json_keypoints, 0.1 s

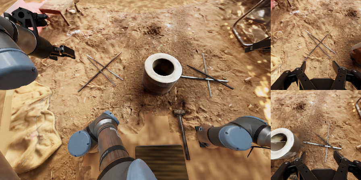R 382 -451 428, 49 2 -87, 1 -100 -2, 87. L 383 447 397, 45 -2 -89, 3 -100 4, 84. Camera 49 124 749, 40 -2 -91, -3 -100 1
{"right": {"points": [322.5, -454.3, 532.5, 381.0, -397.8, 429.2, 382.5, -504.9, 427.1]}, "left": {"points": [328.1, 448.8, 504.2, 384.3, 395.1, 399.2, 380.8, 498.8, 395.5]}}

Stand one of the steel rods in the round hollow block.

{"left": {"points": [401.3, 440.2, 432.9, 452.4, 408.1, 321.5, 432.7, 486.8, 319.4]}}
